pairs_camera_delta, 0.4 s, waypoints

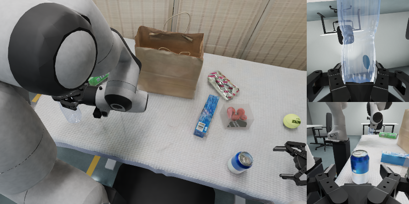R 439 210 688, -98 2 19, 9 -83 55, 85. L -349 -39 738, -99 -12 11, -16 76 -63, 52. Camera 811, 1 -54 -84

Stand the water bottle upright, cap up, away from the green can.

R: position x=+7 y=-2 z=-7 rotation rx=+0.0 ry=+0.0 rz=+0.0 grip=+1 | L: position x=-2 y=+10 z=+6 rotation rx=+4.7 ry=-2.1 rz=-2.0 grip=-40
